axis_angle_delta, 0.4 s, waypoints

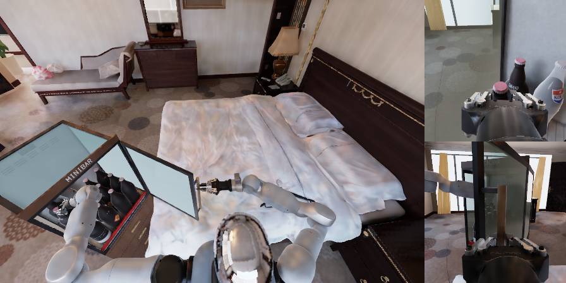R 389 151 419, -2 99 -14, 100 2 0, 17. L 292 954 304, -7 84 -54, 100 7 -2, 31. Camera -68 73 1261, 70 0 -72, 1 -100 1

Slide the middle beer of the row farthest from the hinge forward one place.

right position: 0.3 -0.2 0.1; rotation: 0.11 -0.40 -0.91 0.4; gripper: 0.0
left position: 0.5 0.3 1.1; rotation: 0.09 -0.99 -0.08 1.0; gripper: 0.0
